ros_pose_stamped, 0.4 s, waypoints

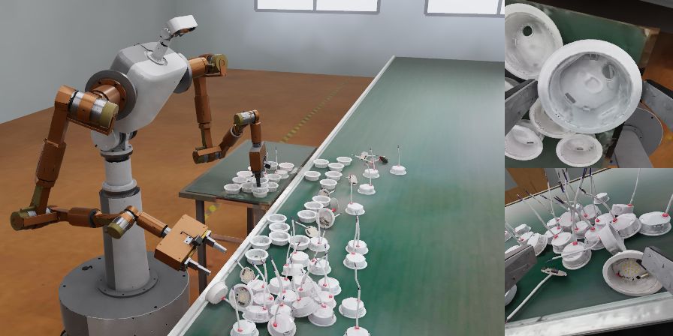R 427 -459 108, 93 0 -37, -11 -96 -27, 84. L 285 334 44, 9 1 -100, 19 -98 1, 80. Camera 991 -1671 874, -33 88 -34, 94 35 0
right_pose: {position: {x: 0.4269, y: -0.4593, z: 0.1084}, orientation: {x: -0.819, y: 0.121, z: -0.554, w: 0.083}}
right_gripper: {position: 0.0840}
left_pose: {position: {x: 0.2845, y: 0.3336, z: 0.0441}, orientation: {x: -0.995, y: -0.095, z: -0.045, w: 0.001}}
left_gripper: {position: 0.0796}

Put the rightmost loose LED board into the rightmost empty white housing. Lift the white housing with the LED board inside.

right_pose: {position: {x: 0.4269, y: -0.4594, z: 0.1084}, orientation: {x: -0.819, y: 0.121, z: -0.554, w: 0.083}}
right_gripper: {position: 0.0839}
left_pose: {position: {x: 0.2842, y: 0.3336, z: 0.0525}, orientation: {x: -0.995, y: -0.094, z: -0.044, w: 0.001}}
left_gripper: {position: 0.0840}
